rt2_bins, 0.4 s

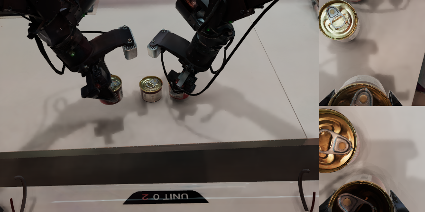R 306 -45 32, 18 36 -92, 89 -45 0, 52. L 247 102 82, 10 -40 -91, -97 -25 0, 52. Camera -177 -9 479, 68 2 -73, -1 -100 -3

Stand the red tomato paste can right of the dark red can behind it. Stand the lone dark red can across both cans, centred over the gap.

0 128 132 127 129 127 128 150 128 128 128 128 128 128 151
